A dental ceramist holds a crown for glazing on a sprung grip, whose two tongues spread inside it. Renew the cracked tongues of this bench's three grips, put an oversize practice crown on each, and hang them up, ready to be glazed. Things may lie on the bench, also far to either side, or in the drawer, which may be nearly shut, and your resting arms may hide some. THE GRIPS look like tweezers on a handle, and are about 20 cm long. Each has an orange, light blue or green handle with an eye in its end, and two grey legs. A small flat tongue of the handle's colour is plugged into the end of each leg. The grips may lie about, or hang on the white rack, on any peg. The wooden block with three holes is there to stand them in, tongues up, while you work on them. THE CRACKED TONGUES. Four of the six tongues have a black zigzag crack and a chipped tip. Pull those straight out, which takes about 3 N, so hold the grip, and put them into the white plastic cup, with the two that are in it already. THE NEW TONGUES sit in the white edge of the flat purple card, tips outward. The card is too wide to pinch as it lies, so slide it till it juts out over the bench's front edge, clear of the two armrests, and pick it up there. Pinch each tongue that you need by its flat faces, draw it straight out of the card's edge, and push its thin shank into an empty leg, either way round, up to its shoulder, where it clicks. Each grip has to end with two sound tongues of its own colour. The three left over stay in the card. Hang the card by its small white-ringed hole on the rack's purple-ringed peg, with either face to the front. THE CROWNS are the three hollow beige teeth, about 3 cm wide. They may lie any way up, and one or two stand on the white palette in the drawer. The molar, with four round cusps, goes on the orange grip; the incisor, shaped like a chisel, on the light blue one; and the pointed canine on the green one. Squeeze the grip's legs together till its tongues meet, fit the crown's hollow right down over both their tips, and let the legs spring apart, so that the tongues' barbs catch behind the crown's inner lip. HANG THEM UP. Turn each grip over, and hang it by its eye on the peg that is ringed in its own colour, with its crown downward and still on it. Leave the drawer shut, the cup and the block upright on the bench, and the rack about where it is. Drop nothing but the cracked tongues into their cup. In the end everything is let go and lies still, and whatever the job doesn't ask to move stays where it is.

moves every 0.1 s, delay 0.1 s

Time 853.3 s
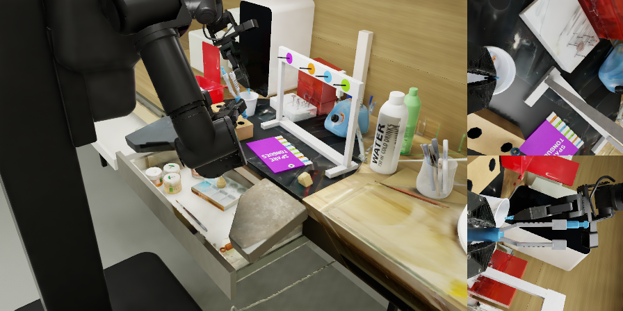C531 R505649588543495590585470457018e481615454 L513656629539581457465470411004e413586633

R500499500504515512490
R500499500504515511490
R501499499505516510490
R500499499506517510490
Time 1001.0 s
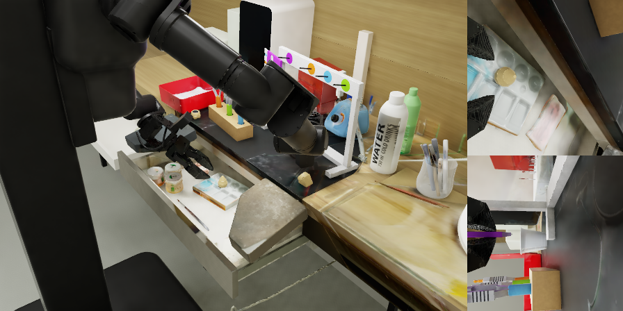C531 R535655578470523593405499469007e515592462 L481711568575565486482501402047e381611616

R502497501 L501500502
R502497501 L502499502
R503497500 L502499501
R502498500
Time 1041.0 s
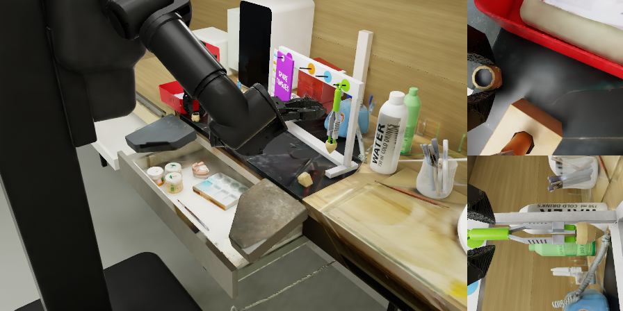C531 R565630533598501521479498598029e503596443 L465680616499600500588501452033e391581640

L501500502
hold
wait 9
L501500502500499500515
L501500502500499500515
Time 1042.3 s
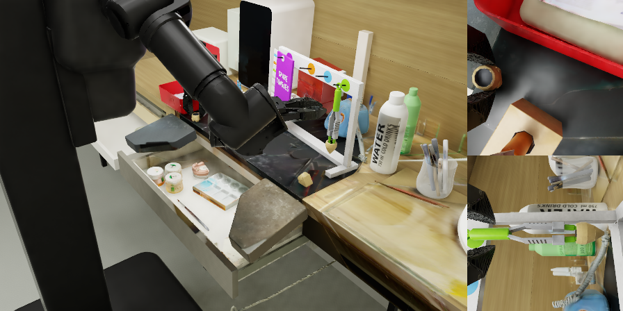C531 R565630533598501521479498598029e503596443 L465680616499600500588501452037e391581640

L501500502500500499513
L500499500500500500507
hold
hold
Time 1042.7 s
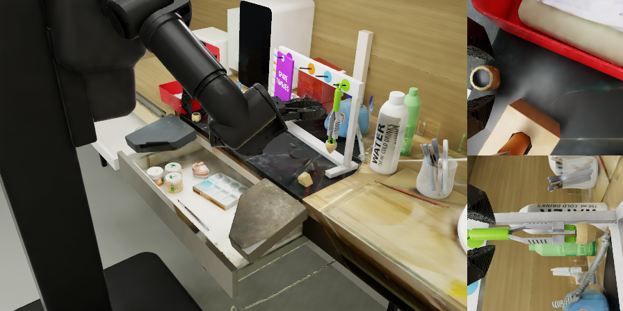C531 R565630533598501521479498598029e503596443 L465680616499600500588501453047e391581640

hold
hold
L500500500507501496500
L501500501514501492500
L496502495515501491500
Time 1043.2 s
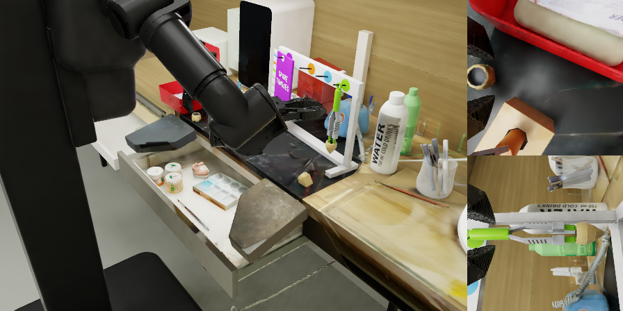C531 R565630533598501521479498598029e503596443 L467679618506599511588500452047e390582640

L495503495515500491500
L494503495515500492500
L494503494514501492500
L495504494514501492500
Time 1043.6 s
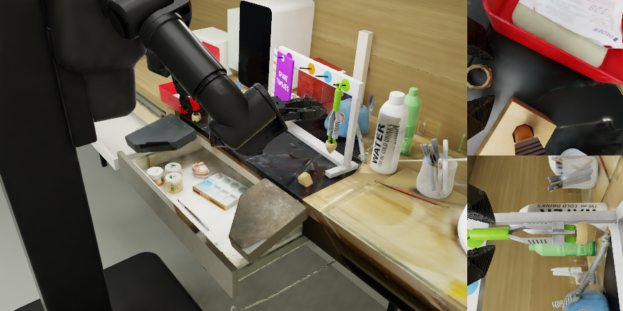C531 R565630533598501521479498598029e503596443 L468679619520592535588499452047e387587637

L495505495515501492500
L495505494515501492500
L494506496515500493500
L494505496515500493500
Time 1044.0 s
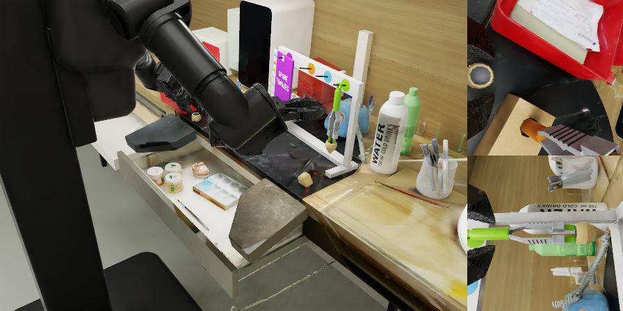C531 R565630533598501521479498598029e503596443 L468678619531577555588499452047e387596631

L495505497515500492500
L495506497516500492500
L493506499516499492500
L488509500514497493500e475529461
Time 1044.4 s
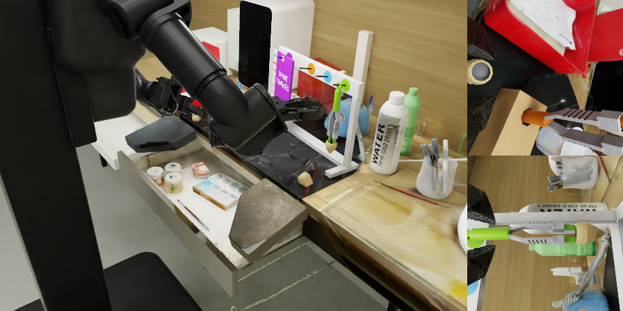C531 R565630533598501521479498598029e503596443 L468677618543554573587499450047e382608618

L493506500515499492500
L494505499515499492500
L495505500516499492500e493520464
L495504500516498492500e495520461
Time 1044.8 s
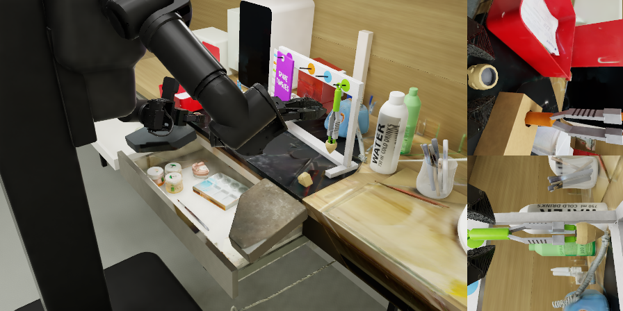C531 R565630533598501521479498598029e503596443 L468677618548532582586498449047e378616607

L493505501516498493500
L495505501509499496460
L496505502502499500460e497504490
L499501501500500500462e495501495
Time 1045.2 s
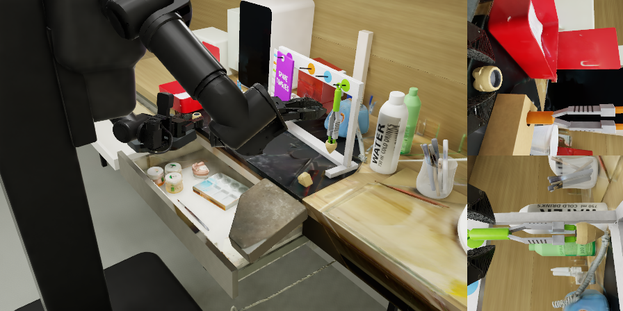C531 R565630533598501521479498598029e503596443 L467678618549517586587500450033e378621597

L498500500500499500468
L499500500500500500468
L499500500500500500468
hold
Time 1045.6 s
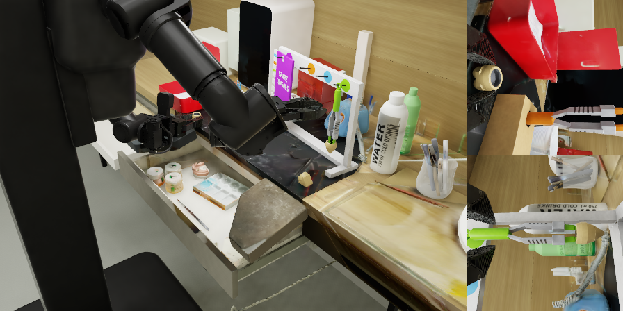C531 R564630534598501522478497598029e502596443 L467677617549516586587501450033e376621595

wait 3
R494501505506497502500 L495489491505501501490
R487502511513493505500 L490478481510502501490
R489504508509495504500 L491486485506501501490e479502481
R488505507509495505500 L492493491509500502490
R485503510514493506500 L495490493516502502490
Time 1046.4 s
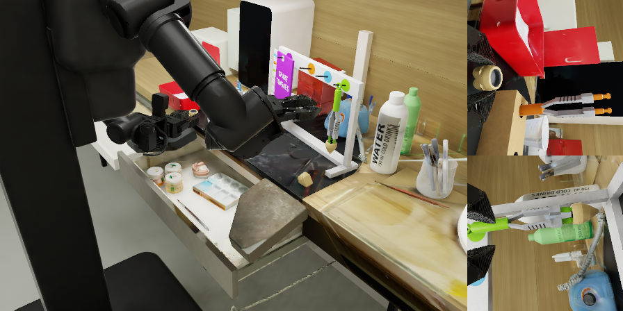C531 R561630537596503529472482594029e501597442 L464671612551506586586508449033e372622591

R481505511517492508500 L496490492519503503490
R480506511516492509500 L494491494519502504490e491503478
R480505510516493509500 L492490495519501505490
R480504510516493509500 L490490496519500506490
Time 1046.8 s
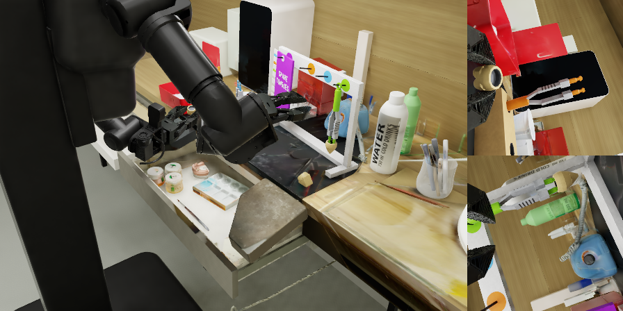C531 R553631542591505541465456583029e498599442 L463666609555485582582527450033e369622585

R479504510516493510500 L492487496519500506490e489499487
R479503509515493510500 L492486496518499507490
R478502510516493510500 L491486498517498508490
R478503510516494510500 L492483498518499508490
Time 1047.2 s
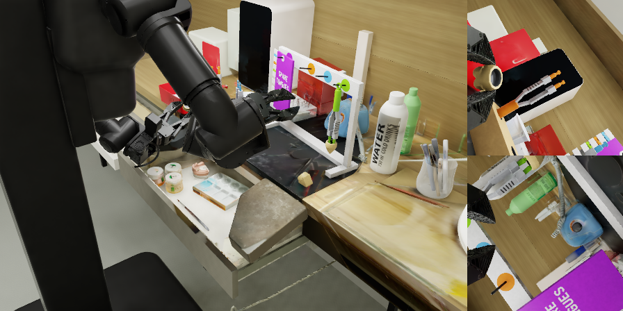C531 R545631546585507552465434566029e496601442 L460660607558469576578548460033e365622581

R478503510515494511500 L492483499518499508490e481495489
R478502509515494512500 L492483499517498509490e479494485
R478500509515494512505e489504496 L490484502516496510490
R477501510515494512505e488505495 L492483502516497510490
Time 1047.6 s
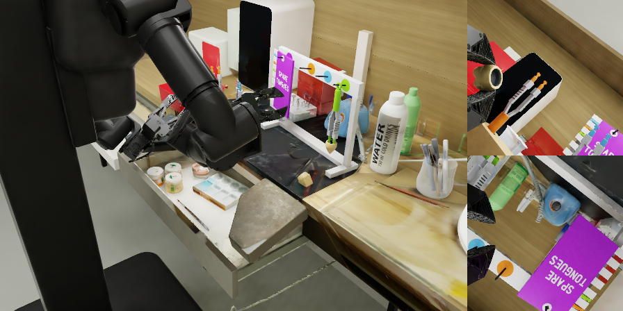C531 R536632550578508562473414544032e493603441 L457651606562458566570568478033e357619578

R477502508515495513505 L494482502516498511490
R477501508515495513500 L495482502516497511490e481491488
R477500509515495513500 L496483502516497511490e482492485
R478501509514495513500e487502491 L494486505515496511490
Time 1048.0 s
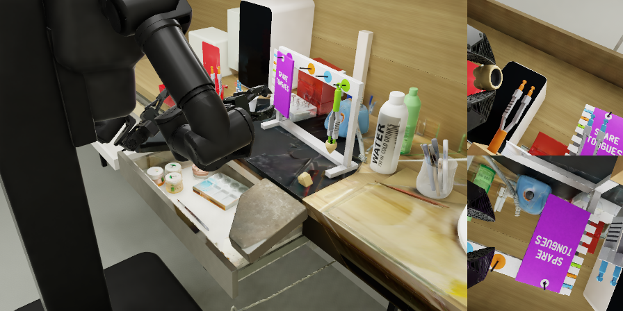C531 R527632554572507569488403523035e489604439 L456644606567454558558582498033e351616577

R478501510514495514500e485501490 L497484505516497511490
R480501508514496514500 L499484505516497511490
R479500509513496514500 L500484504515497511490e488492499
R480501510513496514500 L500485504515497511490e489492500
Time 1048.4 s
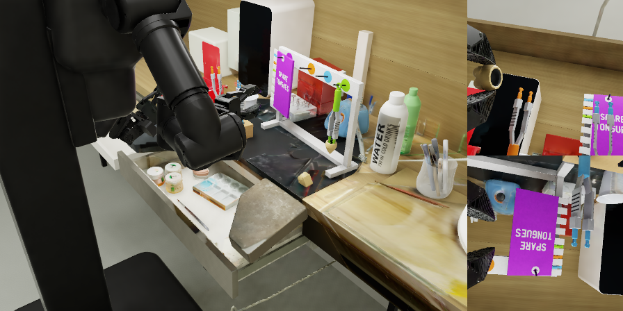C531 R518633559565507575507400504035e485604436 L456638608573453549543588520033e346613577

R480501511513496514505 L500486506516497511490
R481502512513496514505 L502486505516498511490
R481501513513496515500 L504486505516498511490
R482502513512496515500 L505487505516497511490
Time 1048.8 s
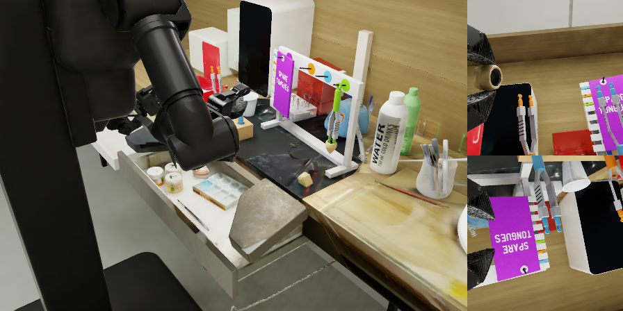C531 R510634564559506581529405487039e482605435 L458633610579456542526587542033e343610580

R482502515512496515500 L506488504516498510490
R482503516511496515500 L507489504516498510490
R483504517511496515500 L508489505517498510490
R484504518511496515500 L509488505517499510490
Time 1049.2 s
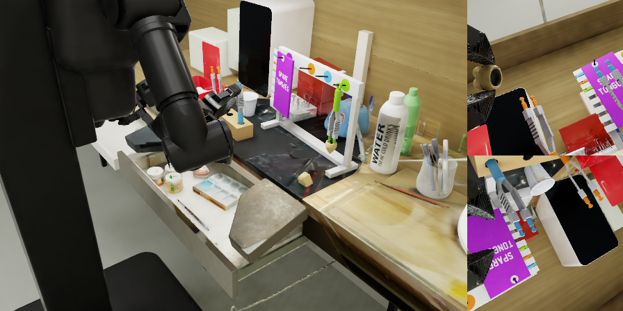C531 R502635570553505585548416476040e479606435 L460629612584459535513579560033e342608585

R485506520510496516500 L510490505517499510490
R484506521510496516500 L511490506517498509490
R485505523511496516505 L512490508518498508490
R486506525510496516505 L513490509518498508490
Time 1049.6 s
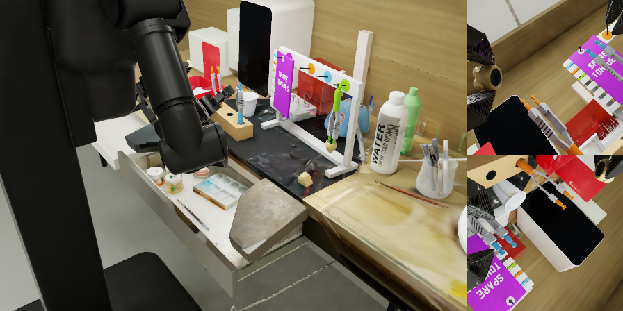C531 R494638579545505589569434468041e477610439 L465625613589465527501563578033e342606591

R488506527509496516500 L515491509518498509490
R487507529509495516500 L516492508518498509490
R488507531509495516500 L517491509518498507490
R488508532509495517500 L519492510518498507490
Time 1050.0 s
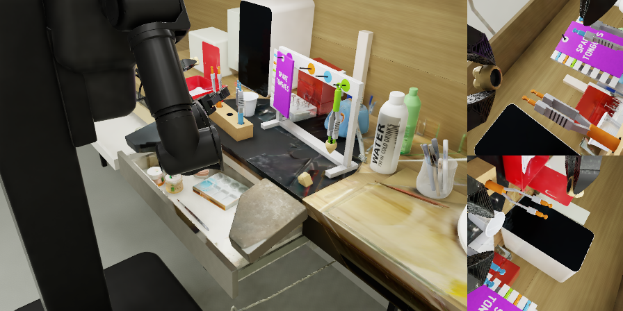C531 R488642591537503593586461467044e474616448 L472623616594472521491537592033e342604597

R490507532508496516500 L521493510517498507490
R492507529506496513500 L520493509515498505490
R493505524505497510500 L516494507512498503490e505504502
R496504520504498508500 L515496506509497503490e506505499
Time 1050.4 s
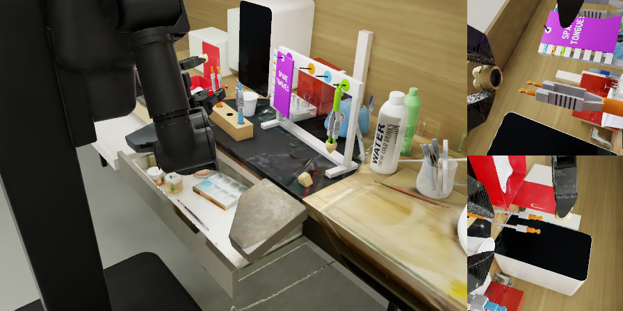C531 R484644601532502595592478469044e471619456 L478622618595476518487519597033e344604600

R496503516503498507500 L513497505507497502490
R498502513502498505500 L512496504506498501490
R498502511502498504500 L510498504504498501490
R499501509501499503500 L508498504503498501490
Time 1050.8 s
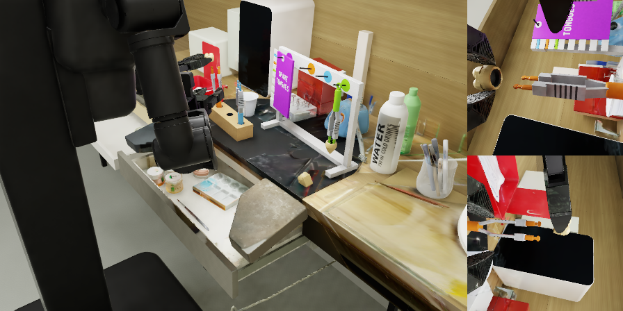C531 R482646606530501596595487471044e470621461 L483622620596478519483510598033e346606599

R499501508501499503500 L507498502503499500490
R499501508501499503500 L507497502504499500490
R499501508501499503500 L507499503504499501490
R498500507502499502500 L507498503503499501490
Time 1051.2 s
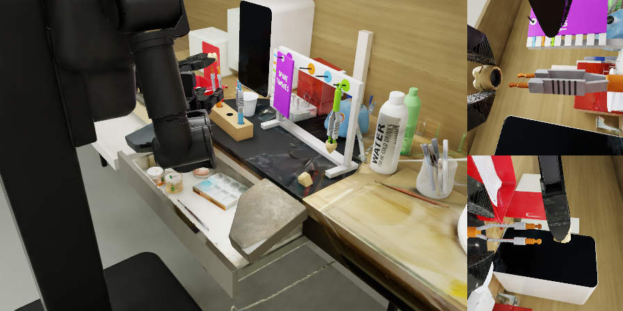C531 R482646609528502596596492472044e469622463 L485623620596478519481505598033e347606600

R500500504 L504497502
R500501502 L502497501
L501498501
L501498501
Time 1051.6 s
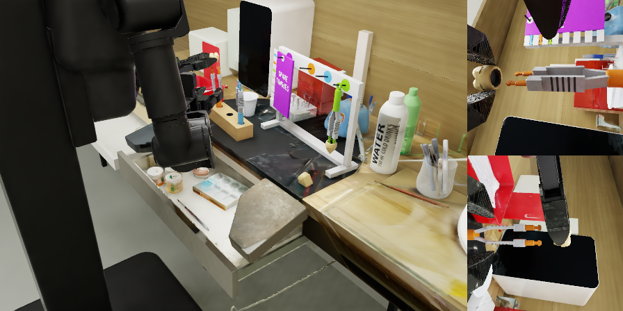C531 R481647610528501596596493472044e469622465 L486622621596479520481504598033e348607600

L501498501
L501498501
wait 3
R506499509501500503500
R512499516502500506500
R515497517502500505500
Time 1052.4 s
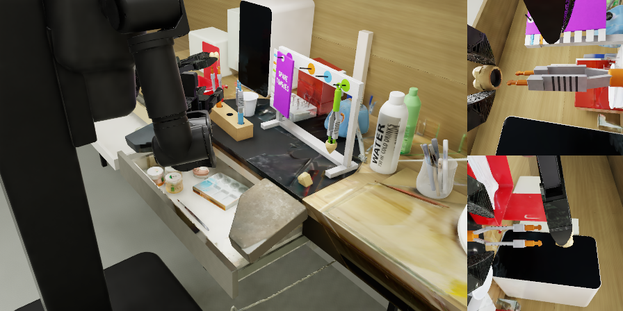C531 R483647613528501596596498472044e469623467 L486622621596478520481504598033e348607600

R510498514 L500502500
R506498512 L500503500500500499490
R504499510 L500504499
R504500509e509499510 L500504498
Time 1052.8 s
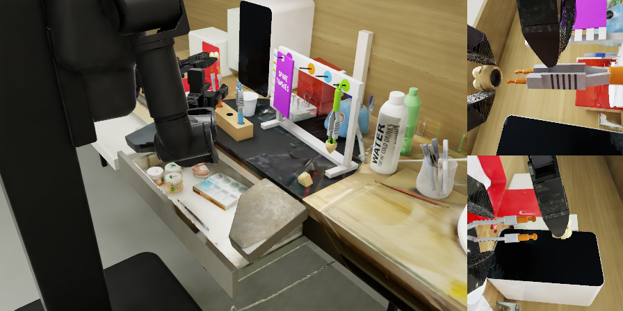C531 R486646618527500596596500473044e470623472 L486622621595477520480504598033e348608599

R504501508e511498509 L500504498
R503499507 L500503498500501499490
R504500506 L500504498
R502500507 L500504498
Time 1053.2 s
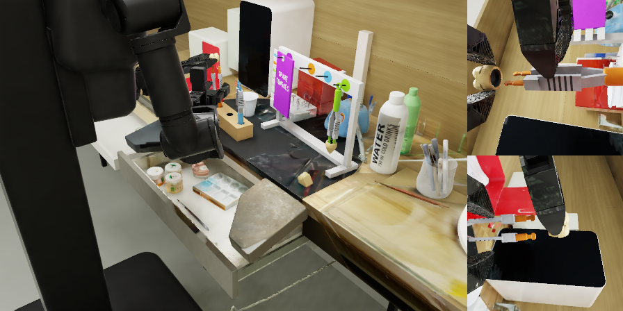C531 R487646621527501596596500473044e472623475 L486623621595476520481504598033e349608599

R501500504501500500460 L500502498
R500500501501500500460 L500501497
R500501500500500500465e505499501 L500501497
R500502500499501500479e505499500 L500501498
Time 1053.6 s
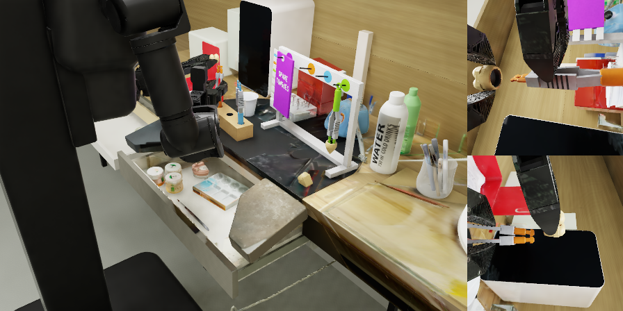C531 R487646622528499596596500472022e472623476 L486624621595476520481504598033e349609598

R500502500499500500479 L500501498
R500502499499500500479
hold
hold
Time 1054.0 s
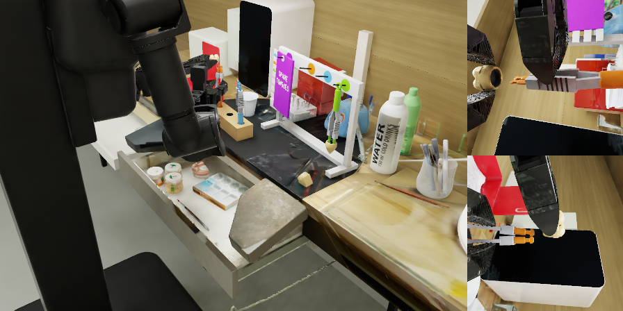C531 R487646622528500596596500472022e473623477 L486624621595476519481504598033e349609598

hold
hold
hold
L503502501500500502490
L506503502499500504490
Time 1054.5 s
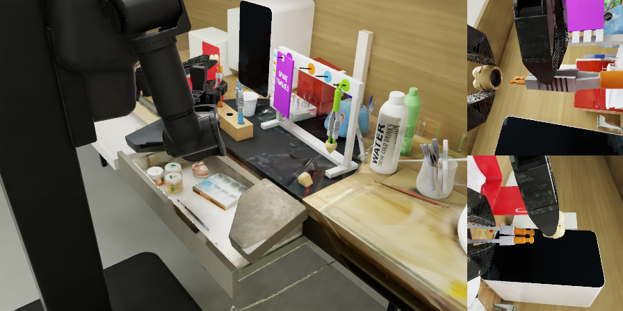C531 R487646622528500596596500472022e473623476 L487625621596478519481504598033e349608599

L508502503499500505490
L508501503499500505490
L508501504499500505490
L508501504499500505490
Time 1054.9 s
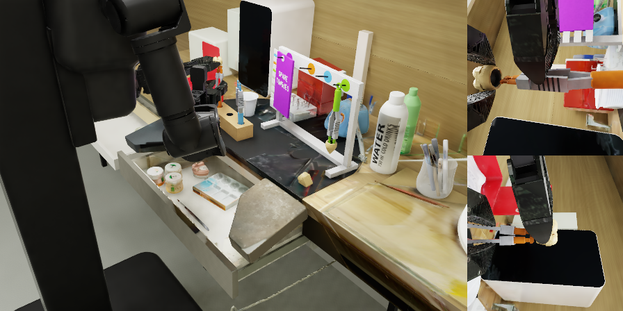C531 R487646622528500596596500472022e473623476 L490627622597487520481505598033e349607601

L505502503
L502503502
L500506501
L500507500
